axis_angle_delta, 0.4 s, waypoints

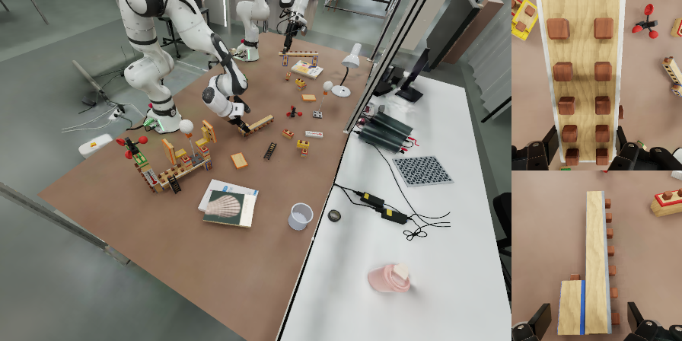R 431 -366 55, 26 53 -81, 90 -44 0, 85. L 405 227 240, -1 -52 -86, 13 -85 51, 64. Camera 865 -1173 860, -23 55 -80, 89 46 6

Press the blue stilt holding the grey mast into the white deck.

right position: 1.1 2.7 -4.2; rotation: 0.89 -0.01 0.46 0.1; gripper: 8.5
left gripper: 2.4
